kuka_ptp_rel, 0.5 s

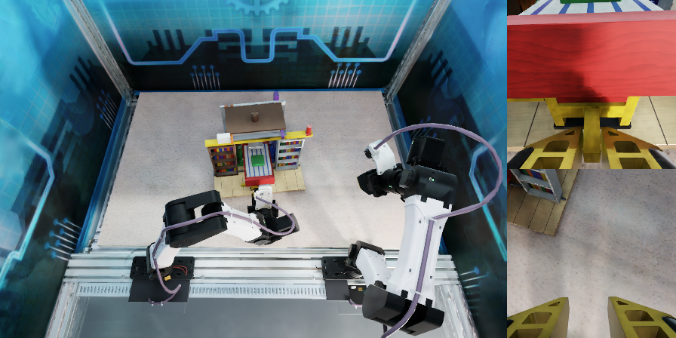R joints -20 54 68 -78 -23 -38, 200 -305 252, 52 24 -82, 42 -91 0, 23. L joints -75 118 56 -5 -69 -64, 246 -10 42, 94 10 -33, 10 -99 -2, 10. Camera -152 -7 942, 48 2 -88, 0 -100 -2

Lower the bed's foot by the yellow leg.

R: GRIP(23.3)
L: PTP_REL {A1 -0.01, A2 0.73, A3 -0.20, A4 0.97, A5 -0.04, A6 0.00}
L: GRIP(8.1)
